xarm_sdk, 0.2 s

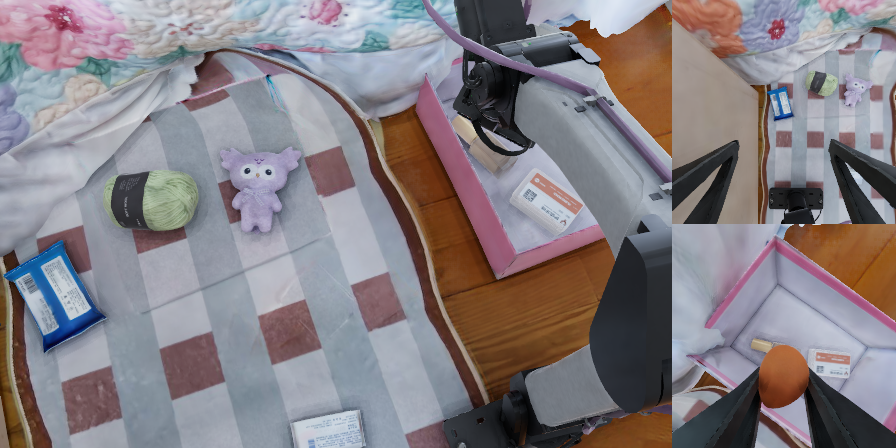R 352 -334 146, 27 -41 -87, -79 -61 5, 38. L 271 280 318, 47 1 -88, 2 -100 0, 90. Camera 56 -3 801, 32 -11 -94, -33 -94 0
right.set_servo_cartesian([352.2, -334.3, 145.5, 177.0, -29.3, -51.0])
right.set_gripper_position(361)
left.set_servo_cartesian([271.4, 280.1, 317.5, -179.9, -28.1, 1.2])
left.set_gripper_position(850)

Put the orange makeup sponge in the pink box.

right.set_servo_cartesian([374.8, -384.4, 122.2, 178.8, -30.4, -55.7])
right.set_gripper_position(264)
left.set_servo_cartesian([271.4, 280.1, 317.6, -179.9, -28.2, 1.2])
